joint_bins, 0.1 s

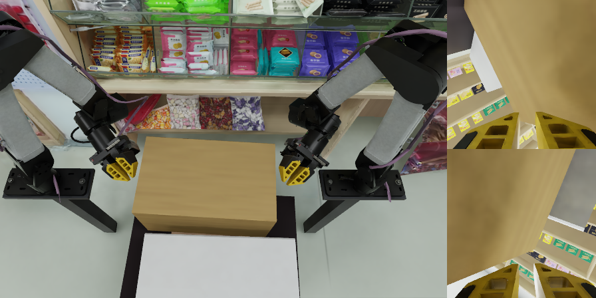R joints 42 99 27 -47 -69 36, -6 -198 565, -75 58 -31, -46 -80 -39, 11. L joints -39 103 28 -42 65 -36, 12 195 545, -72 -58 -38, 44 -80 40, 12. Camera -276 -25 1260, 45 -2 -89, 0 -100 2

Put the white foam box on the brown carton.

133 110 128 124 134 130 26 125 113 128 122 122 131 26
